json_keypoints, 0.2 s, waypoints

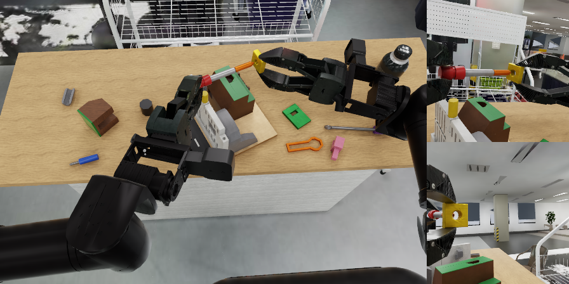R 585 -73 292, 35 93 3, -2 4 -100, 35. L 534 64 302, 91 -35 -23, -26 -6 -96, 18. Camera 136 55 827, 45 -2 -89, -5 -100 0
{"right": {"points": [542.3, -184.7, 288.8, 585.3, -73.7, 320.0, 584.3, -71.5, 264.8]}, "left": {"points": [425.5, 106.4, 329.3, 529.4, 63.0, 283.8, 539.5, 65.3, 320.3]}}

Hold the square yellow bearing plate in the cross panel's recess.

{"right": {"points": [536.5, -173.2, 290.0, 578.7, -61.3, 303.8, 578.4, -60.5, 283.9]}, "left": {"points": [425.7, 106.6, 329.8, 531.9, 64.1, 292.3, 537.4, 65.4, 311.6]}}
